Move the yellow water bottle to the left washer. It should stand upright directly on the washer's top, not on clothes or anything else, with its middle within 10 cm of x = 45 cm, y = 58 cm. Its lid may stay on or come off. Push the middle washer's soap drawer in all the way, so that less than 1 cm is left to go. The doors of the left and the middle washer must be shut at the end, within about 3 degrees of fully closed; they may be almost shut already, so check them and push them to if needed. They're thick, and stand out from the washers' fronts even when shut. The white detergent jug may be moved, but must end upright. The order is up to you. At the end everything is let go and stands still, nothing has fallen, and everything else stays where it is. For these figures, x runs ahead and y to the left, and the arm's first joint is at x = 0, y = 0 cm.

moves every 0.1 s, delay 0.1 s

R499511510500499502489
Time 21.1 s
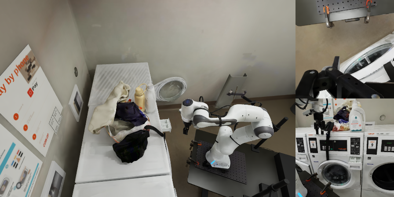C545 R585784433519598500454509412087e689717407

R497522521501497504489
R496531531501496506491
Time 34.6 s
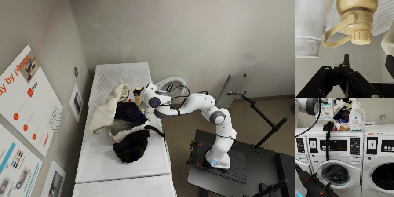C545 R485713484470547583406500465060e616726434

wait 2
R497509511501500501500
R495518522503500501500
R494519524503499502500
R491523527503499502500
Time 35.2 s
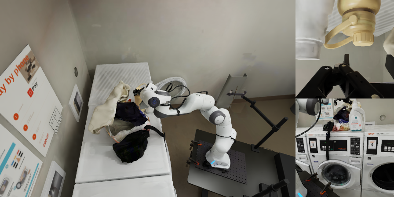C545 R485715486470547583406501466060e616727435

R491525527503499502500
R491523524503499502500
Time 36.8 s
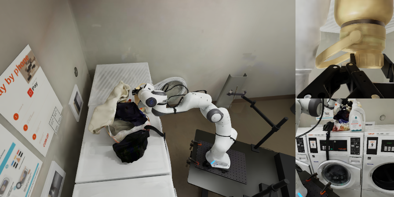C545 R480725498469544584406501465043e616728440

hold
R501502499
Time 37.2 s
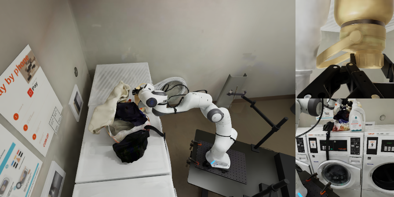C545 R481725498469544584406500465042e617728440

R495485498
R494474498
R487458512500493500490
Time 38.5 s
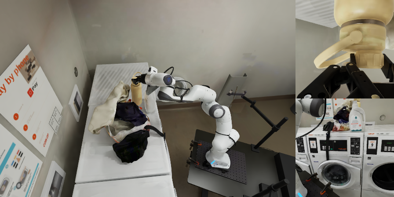C545 R475696495430546554438498421042e622728447

R515442474504473501490
R520438467504479502490
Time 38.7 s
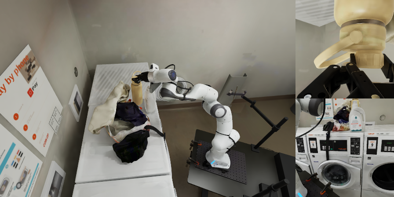C545 R475692492425547547446498416042e624727448

R525436460504485503490
R528440458503491502490
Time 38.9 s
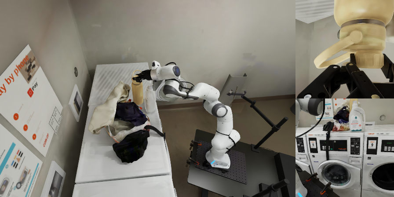C545 R478685486420546538456498410042e626725447

R531446456503494501490
R532452459503496500490
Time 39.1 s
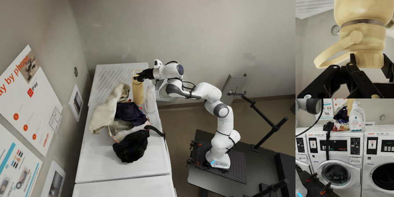C545 R480679479418545536459498409042e628724445

R534456463503497500490
R533459464502497501490
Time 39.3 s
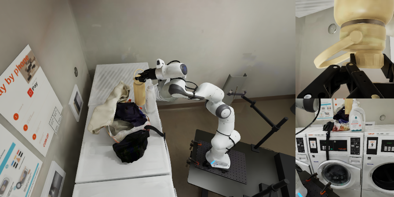C545 R484675473418545535460499408042e630722443

R531462466502498501490
R526468476
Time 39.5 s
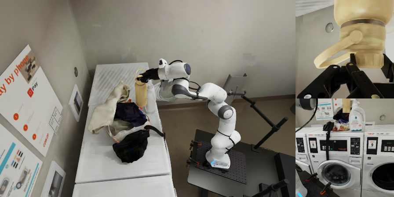C545 R486672468417545534461499408042e632720441

R524470481
R523471485
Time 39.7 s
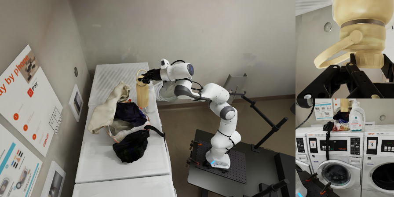C545 R488670464417545534462500408042e634719439

R522471487501499501490
R522471488
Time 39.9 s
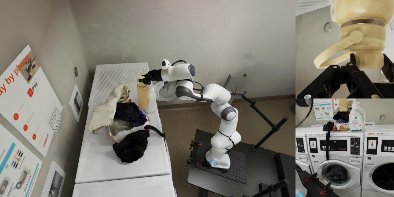C545 R490669461418545534462500408042e634718437

R521471490
R520471492
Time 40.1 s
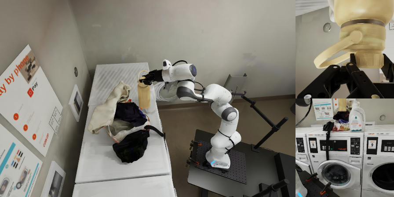C545 R491668458418546534462500408042e635718436

R520471494
R519471495
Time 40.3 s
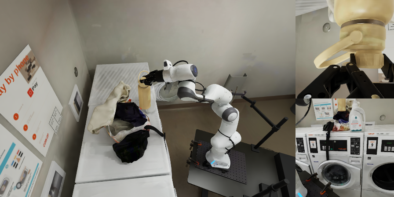C545 R492667457418546534462501408042e635717435

R520471495500499503490
R520470495500499503490e506496489
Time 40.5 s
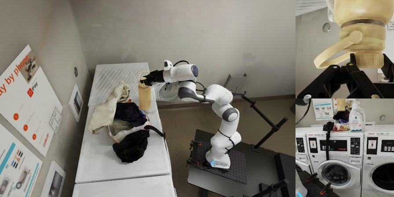C545 R492667456418546534462501408042e636717435

R519472497500499503490
R517473499501499503490
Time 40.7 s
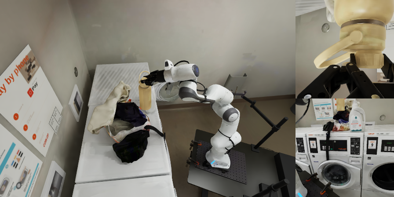C545 R493666455418546533462499407042e636717434

R515474502502499502490
R513475503503499502490
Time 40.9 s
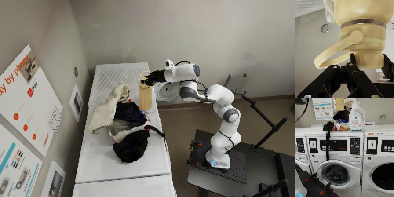C545 R494666454418546533462499407042e637716434

R513475503503499502490
R513475502502499503490
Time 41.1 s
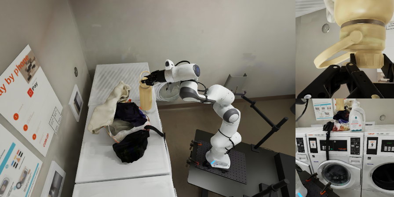C545 R494666455418546534461499408042e637716433

R512476500502498503490
R510480501501499502490
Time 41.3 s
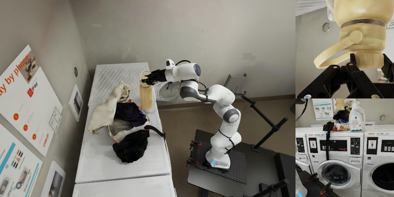C545 R495663454417545533462499407042e637716433

R507487503
R503495503
